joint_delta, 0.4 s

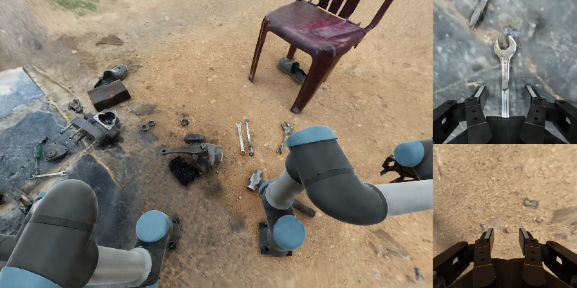R joints -258 -91 105 -103 -90 -23, 231 -691 262, -1 0 -100, -82 -57 0, 36. L joints -94 -79 124 -136 -90 96, -100 727 67, 0 1 -100, -17 -98 -1, 52. Camera -122 32 1072, 50 0 -87, 4 -100 2

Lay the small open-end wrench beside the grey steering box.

R500500500500500500501 L500504502494500500500
